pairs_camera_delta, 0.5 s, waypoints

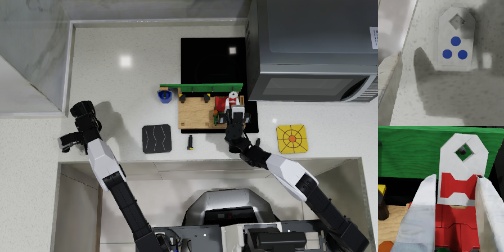R 162 -91 1292, -2 -90 44, 100 -1 1, 31. L -389 75 1327, -36 38 85, -32 -91 27, 79. Camera 1336, 0 -28 -96

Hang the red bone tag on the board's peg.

R: position x=-1 y=+1 z=+2 rotation rx=-0.4 ry=+0.2 rz=-0.5 grip=-31 | L: position x=+0 y=+0 z=+0 grip=+1
